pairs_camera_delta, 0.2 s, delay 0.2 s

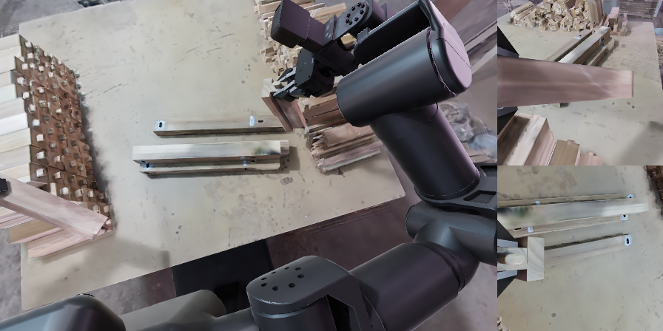R 76 -171 485, -48 7 87, 16 -97 16, 22. L -513 54 445, 66 -16 74, -58 51 63, 45. Camera 725, 1 -25 -97

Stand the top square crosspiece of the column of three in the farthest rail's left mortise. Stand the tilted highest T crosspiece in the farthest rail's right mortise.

R: position x=-12 y=-17 z=+2 rotation rx=-1.8 ry=-10.8 rz=-1.5 grip=-22 | L: position x=+15 y=-20 z=-3 rotation rx=+2.6 ry=+0.1 rz=+2.8 grip=-45
